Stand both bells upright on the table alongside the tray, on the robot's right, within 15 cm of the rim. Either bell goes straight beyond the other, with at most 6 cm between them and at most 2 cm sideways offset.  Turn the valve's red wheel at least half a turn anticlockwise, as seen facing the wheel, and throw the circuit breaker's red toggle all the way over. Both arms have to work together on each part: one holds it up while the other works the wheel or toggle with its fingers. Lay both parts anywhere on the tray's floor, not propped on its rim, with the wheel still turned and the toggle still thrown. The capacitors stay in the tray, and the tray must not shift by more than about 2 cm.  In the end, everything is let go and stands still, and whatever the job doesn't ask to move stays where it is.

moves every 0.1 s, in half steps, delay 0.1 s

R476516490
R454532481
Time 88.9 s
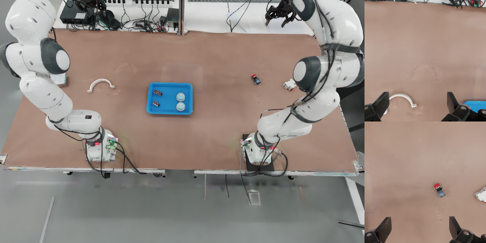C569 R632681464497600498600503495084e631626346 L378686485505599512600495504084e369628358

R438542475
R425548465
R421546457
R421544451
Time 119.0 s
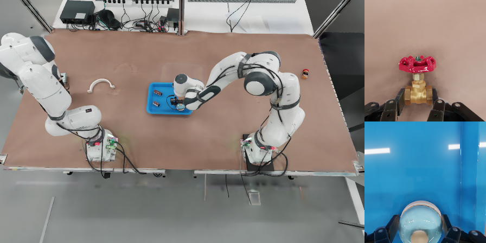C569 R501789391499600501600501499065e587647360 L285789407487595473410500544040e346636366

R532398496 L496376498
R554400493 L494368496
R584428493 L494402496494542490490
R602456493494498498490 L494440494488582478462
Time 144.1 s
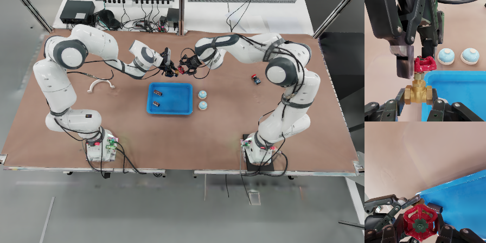C569 R499748439429570500564565460050e608639366 L495755439572569500500500400039e381642379

R492506508570432499490 L494506502
R492504510578424499490 L494506502
R492504510590412499490 L494506502
R490504510600402499490 L494506502
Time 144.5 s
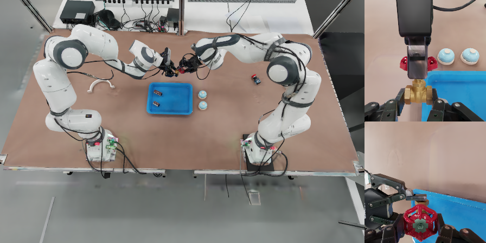C569 R499748439429570500569570517050e610639367 L495755439572569500500500400039e381642379

R490502508576424499490 L494506502
R490502508580422499490 L494506502
R490500508590412499490 L494504502
R490500506604398500490 L494504502
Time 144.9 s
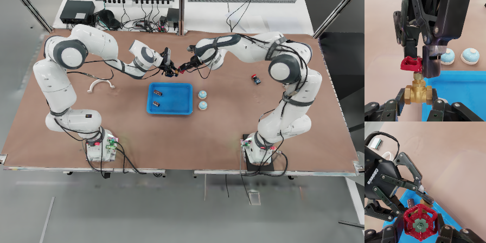C569 R500748439429571500549549572050e612640369 L495755439572569500500500400039e381642379

R490500506610390500490 L494504500
R490500506612388500490 L496504500
R490498504614386500490 L496504500
R490498504580420501490 L496504500
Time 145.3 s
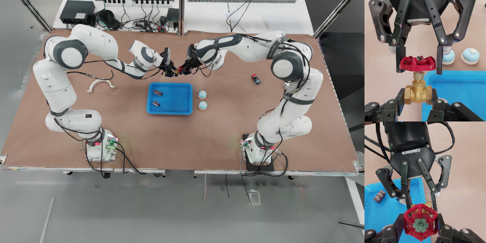C569 R499749440429571501498496600050e615641372 L494755439572569500500499400039e381642379

R490498502544454501490 L496504500
R490496502518480500490 L498502502
R492496502508490500490
R492496502504494500490
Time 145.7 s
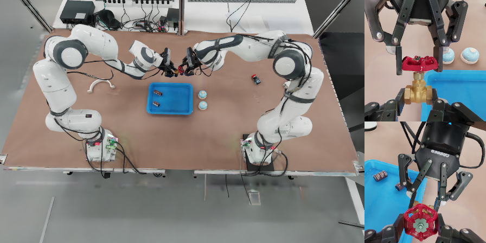C569 R499749439429571501480478595050e617642374 L494756439572570499500499400039e381642379

R492496502
R492496502
R492496502
R494496502
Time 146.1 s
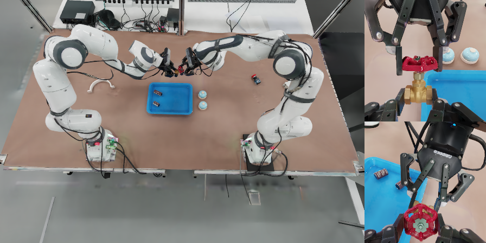C569 R499749440430571501477476594050e617642374 L494756439572570500500499400039e381642379

R494496502
R494496502
R494496502
R494496502
